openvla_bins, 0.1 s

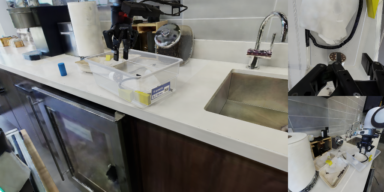R -83 -142 623, -9 88 46, -69 28 -67, 40. Camera 273, -6 -89 -46

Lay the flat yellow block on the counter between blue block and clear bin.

138 133 116 115 125 128 103
